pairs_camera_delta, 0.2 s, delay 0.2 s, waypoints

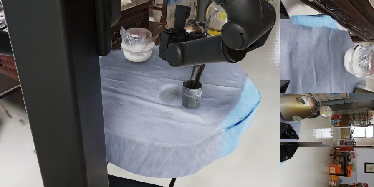R 244 -226 1214, 58 -27 77, 81 31 -50, 10. L -284 -117 1353, 34 13 93, 90 25 -37, 108. Camera 729, 0 -85 -52

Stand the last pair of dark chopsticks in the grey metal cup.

R: position x=+2 y=+10 z=+5 rotation rx=+0.2 ry=+0.2 rz=+0.0 grip=-10
